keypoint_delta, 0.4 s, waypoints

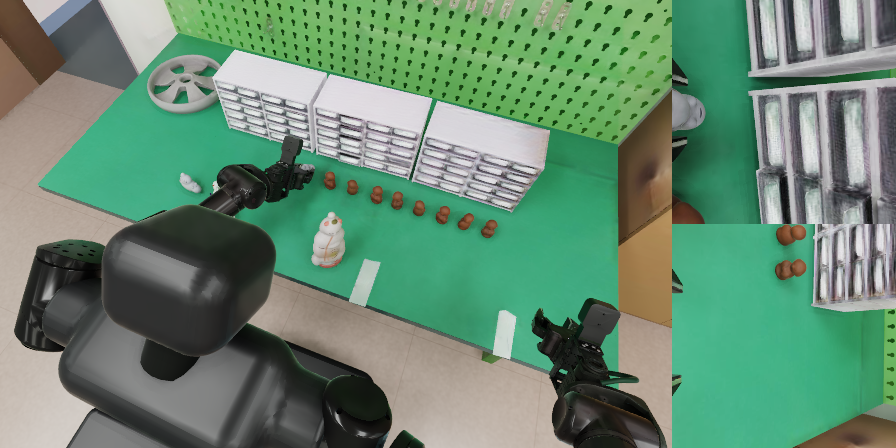R 477 846 245, 28 64 71, 93 0 -36, 53. L -98 994 774, 37 62 70, 89 0 -46, 33. Camera 1040, 0 87 50, 100 0 0

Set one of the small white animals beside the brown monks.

R500500500495500502504500499 L503508500472501514530501483
